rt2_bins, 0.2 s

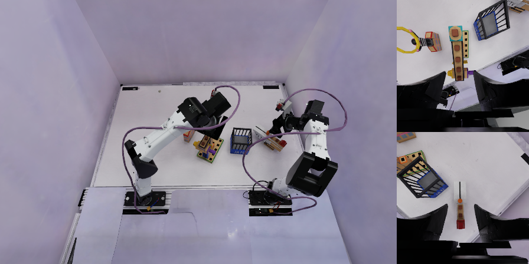R 315 -345 170, 57 52 -64, 69 -72 3, 71. L 225 -4 271, 42 -22 -88, -48 -88 -1, 70. Camera -178 27 953, 51 1 -86, 0 -100 -2

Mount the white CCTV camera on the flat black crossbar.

0 125 122 114 127 133 127 32 127 122 139 114 107 118 36
